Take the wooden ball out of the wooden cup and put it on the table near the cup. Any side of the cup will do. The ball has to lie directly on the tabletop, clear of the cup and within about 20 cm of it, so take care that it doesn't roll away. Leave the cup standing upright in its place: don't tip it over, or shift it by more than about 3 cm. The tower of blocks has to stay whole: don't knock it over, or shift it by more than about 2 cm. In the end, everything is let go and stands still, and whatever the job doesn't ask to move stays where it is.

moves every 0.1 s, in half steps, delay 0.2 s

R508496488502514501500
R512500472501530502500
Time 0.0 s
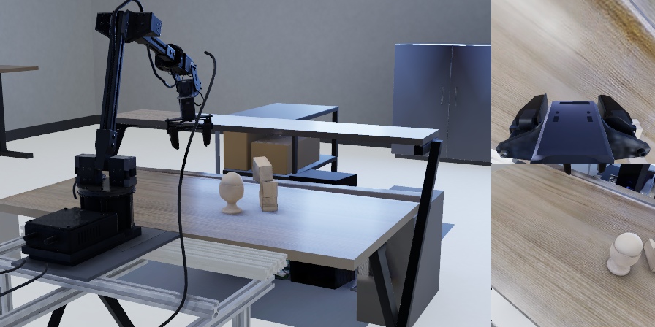C511 R470564630509600499402508482056

R520496460503536503500
R528492452505538504500
R534492447505540504500
R534494447505540504500
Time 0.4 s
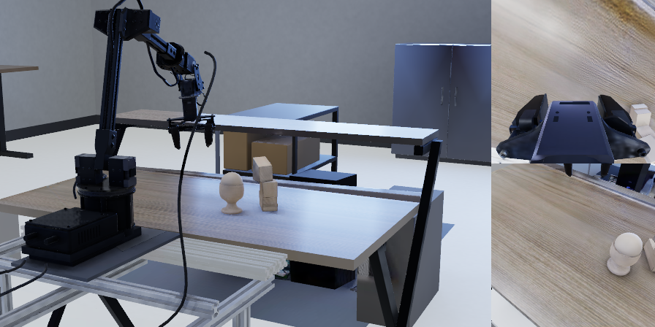C511 R472563625508600499400508500056

R531496449505538504500
R529498448505538504500
R529500448507540504500
R530500446507542506500
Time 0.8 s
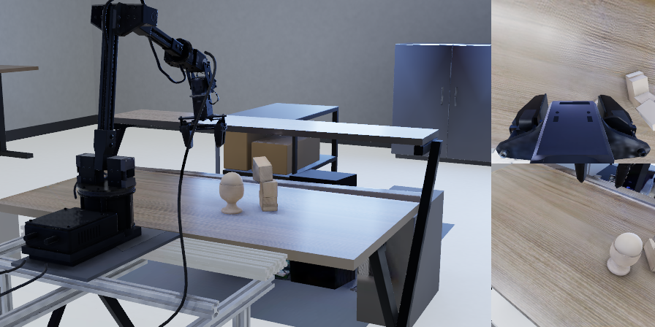C511 R479562615509600499404508525056

R530502446505540505500
R531504449505540504500
R531506449507540504500
R529508450507540504500
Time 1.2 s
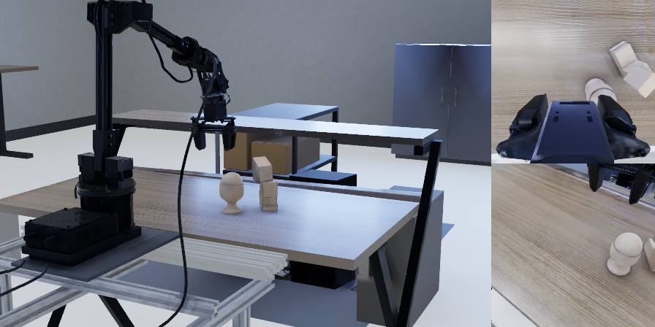C511 R484561605508600501413506549056

R518506466505526504500
R514512473503522505500
R511520476503524505500
R511522474503524505500
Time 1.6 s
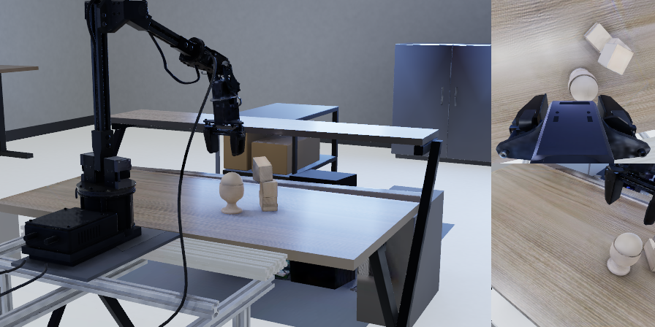C511 R489562598508600502425504566056

R510518480503518503500
R506518487503510503500
R500520494503506505500
R499522496501504504500
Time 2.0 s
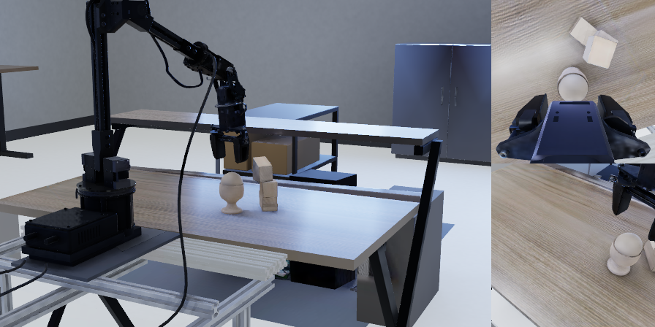C511 R492564594508600503433503574056

R499522496
R499524496
R499522496
R499518496
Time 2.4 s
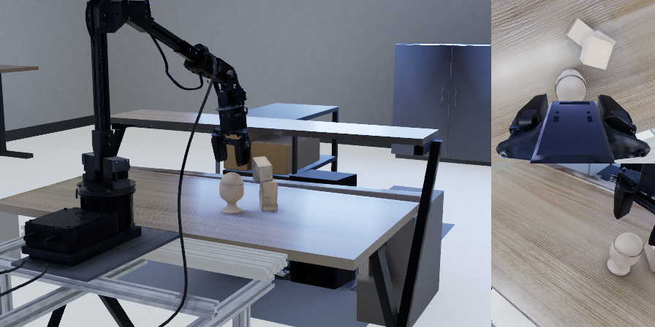C511 R492566594509599505435503576056

R497514497
R495514496
R497514497
R497514497
